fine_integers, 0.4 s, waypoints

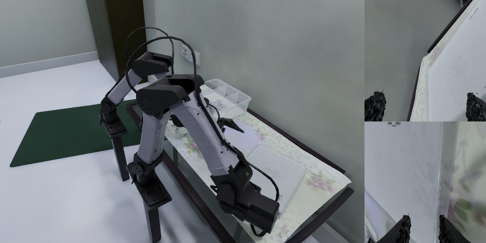R 234 -440 48, 70 21 -68, -66 -19 -73, 26. L 347 -258 91, 40 -92 -7, -45 -13 -88, 69. Camera -153 -679 631, 42 69 -59, 85 -52 0
23440,-44040,4769,-19290,14467,-6146,2602,34734,-25760,9053,9784,-20416,21015,6878

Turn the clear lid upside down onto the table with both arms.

23357,-44446,2748,-19377,14395,-6390,2617,34673,-25754,9093,9727,-20404,21045,6788
